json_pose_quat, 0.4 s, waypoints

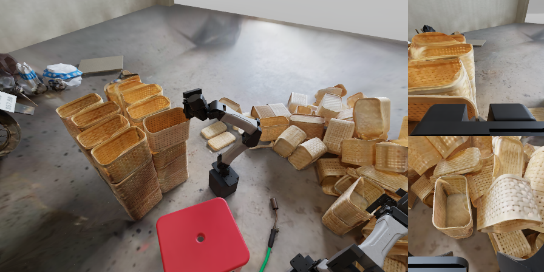R 331 -327 417, 73 1 -69, 2 -100 1, 74. L -127 568 592, -6 96 -26, 100 4 -9, 3. Camera -490 -203 1273, 37 59 -72, 85 -53 0
{"right": {"position": [0.331, -0.327, 0.417], "rotation": [0.001, 0.918, 0.012, 0.396], "gripper": 0.074}, "left": {"position": [-0.127, 0.568, 0.592], "rotation": [0.461, -0.570, -0.553, -0.395], "gripper": 0.003}}

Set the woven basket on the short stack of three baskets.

{"left": {"position": [-0.128, 0.568, 0.574], "rotation": [0.455, -0.569, -0.561, -0.393], "gripper": 0.000}}
